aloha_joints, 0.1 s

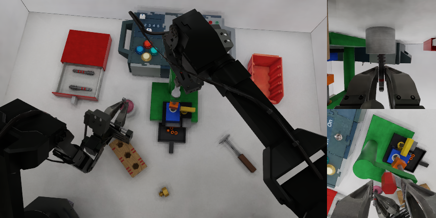R joints 34 31 -25 -1 84 100, 415 -7 223, 0 -1 -100, -90 -43 0, 38. L joints -22 39 59 0 -82 0, 371 149 72, 89 -35 -28, 37 93 1, 10. Camera 154 16 774, 29 1 -96, 9 -100 1
[-0.386, 0.676, 1.033, -0.006, -1.431, 0.008, 0.14, 0.601, 0.538, -0.431, -0.025, 1.462, 1.750, 0.55]

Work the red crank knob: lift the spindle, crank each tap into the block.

[-0.388, 0.682, 1.034, -0.010, -1.425, 0.008, 0.00, 0.593, 0.528, -0.418, -0.026, 1.458, 1.745, 0.54]
